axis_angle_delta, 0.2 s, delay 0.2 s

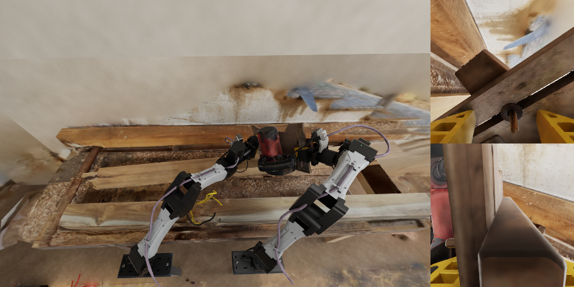R 368 -419 301, 72 58 -39, 59 -80 -9, 32. L 484 -284 192, 65 -75 -9, 7 -6 100, 51. Camera -61 -54 871, 63 -1 -78, -3 -100 0

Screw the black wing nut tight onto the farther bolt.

right position: 0.4 1.2 0.1; rotation: 0.70 0.47 0.53 1.9; gripper: 0.0
left position: 0.1 0.2 0.7; rotation: -0.29 -0.34 0.89 1.3; gripper: 5.1
